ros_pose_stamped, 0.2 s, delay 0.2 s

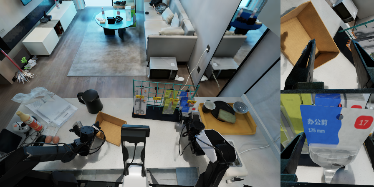R 421 -308 287, 98 -5 -20, -5 -100 0, 84. L 295 254 299, 86 5 -50, 41 -66 63, 47. Camera -43 -19 1051, 62 2 -79, 6 -100 1
right_pose: {position: {x: 0.4212, y: -0.3075, z: 0.2867}, orientation: {x: 0.774, y: -0.018, z: 0.632, w: 0.015}}
right_gripper: {position: 0.0835}
left_pose: {position: {x: 0.2947, y: 0.2536, z: 0.2991}, orientation: {x: 0.783, y: 0.370, z: 0.465, w: 0.185}}
left_gripper: {position: 0.0474}

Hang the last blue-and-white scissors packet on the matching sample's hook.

right_pose: {position: {x: 0.4307, y: -0.3120, z: 0.2834}, orientation: {x: 0.774, y: -0.021, z: 0.633, w: 0.014}}
right_gripper: {position: 0.0427}
left_pose: {position: {x: 0.2916, y: 0.2606, z: 0.2991}, orientation: {x: 0.787, y: 0.363, z: 0.467, w: 0.174}}
left_gripper: {position: 0.0483}
